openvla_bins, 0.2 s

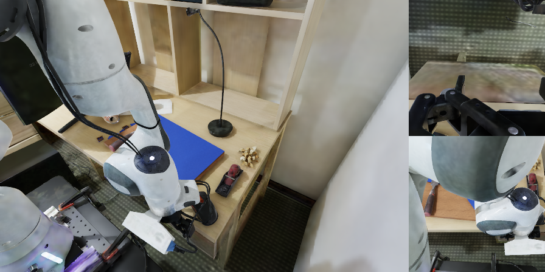R -95 293 644, 4 72 69, -85 -35 41, 88. Camera 616, -1 -76 -65

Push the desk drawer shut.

121 108 123 123 127 130 254
